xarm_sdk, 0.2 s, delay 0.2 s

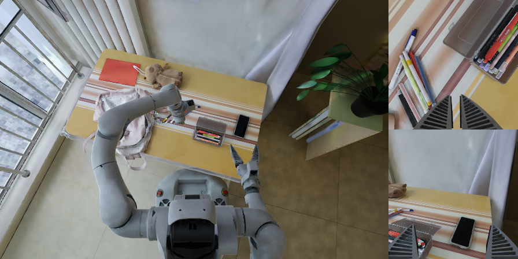R 335 -265 198, 93 -1 -38, 0 -100 1, 119. L 515 55 81, 0 -11 -99, -93 -36 4, 13. Camera 52 2 1277, 33 -1 -94, -1 -100 1
right.set_servo_cartesian([334.6, -265.3, 197.7, 179.0, -67.8, 0.7])
right.set_gripper_position(840)
left.set_servo_cartesian([515.1, 54.7, 80.9, 177.9, -5.8, -68.6])
left.set_gripper_position(96)

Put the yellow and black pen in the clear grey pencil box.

left.set_servo_cartesian([532.0, 113.2, 74.9, 178.7, -2.8, -57.0])
left.set_gripper_position(97)
